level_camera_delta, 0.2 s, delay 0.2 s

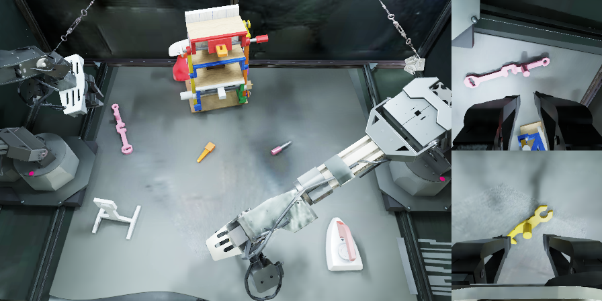R 16 756 255, -10 97 23, -90 1 -43, 38. L -341 682 595, 20 93 30, -18 -26 95, 15. Camera 810, -1 84 54, 100 1 0

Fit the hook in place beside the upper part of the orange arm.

R500491498500499501501 L486531511483486468501
